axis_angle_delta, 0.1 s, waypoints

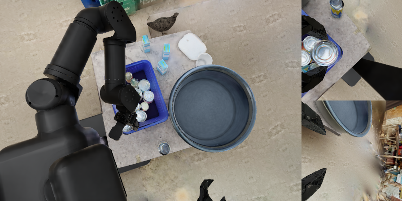R 482 -348 205, 78 19 -59, 25 -97 1, 95. L 110 98 198, -24 -24 -94, -71 71 0, 72. Camera 239 81 1113, 4 11 -99, 95 -30 1

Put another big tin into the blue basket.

right gripper: 9.5
left position: 0.1 1.0 -0.4; rotation: -0.02 -1.00 0.03 0.2; gripper: 3.0
